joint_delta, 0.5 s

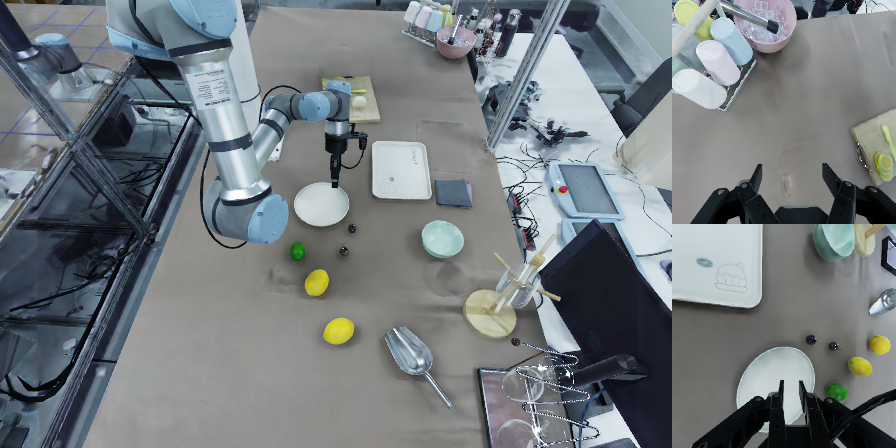R joints 30 -68 115 -121 99 61, 368 -337 111, 0 -44 -90, 1 -90 44, 26. L joints -87 -91 -92 -100 -143 1, 522 754 227, 8 -13 -99, -22 -97 11, 88. Camera 420 -1130 1005, -4 57 -82, 100 6 0

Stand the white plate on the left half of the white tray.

R421638409429466585501
